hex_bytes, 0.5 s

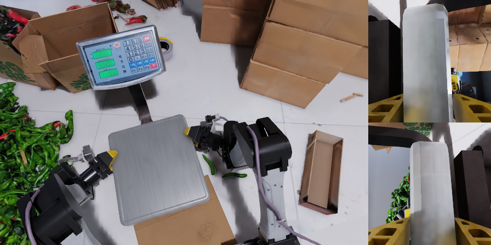R -4 809 354, -92 18 35, 19 98 0, 38. L -276 818 274, 67 11 73, 15 -99 1, 40. Camera 896, -2 89 45, 100 2 0

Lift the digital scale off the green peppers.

72979E9A47F67A57FDFFF9277AA67880686F808FFF
